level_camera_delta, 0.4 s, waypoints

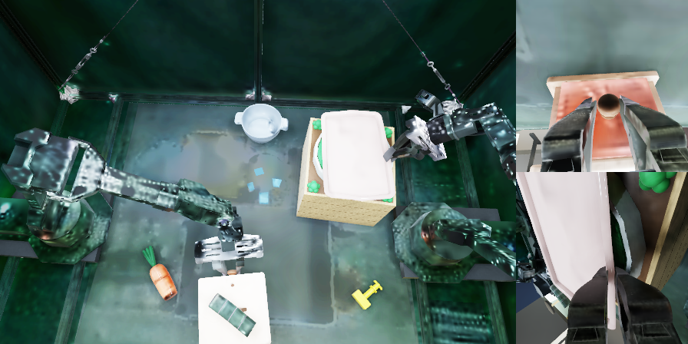R 304 718 368, -70 71 1, 71 70 -2, 7. L -57 868 128, 4 92 -39, 99 0 11, 22. Camera 927, 0 91 41, 100 -1 0

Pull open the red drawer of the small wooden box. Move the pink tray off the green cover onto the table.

R501482500500500499493 L493501554501500501478
